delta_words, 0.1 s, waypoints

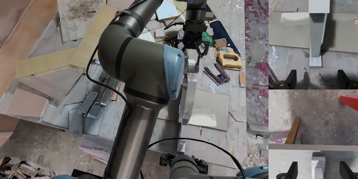R 76 706 118, 8 91 41, -98 0 20, 70. L 153 694 507, -14 70 -70, -98 0 20, 70. Camera 758, -11 87 49, 99 13 0

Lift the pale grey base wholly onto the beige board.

R down 5 away 5 tipaway 0 close 5 L left 1 down 8 near 8 tipaway 1 close 5
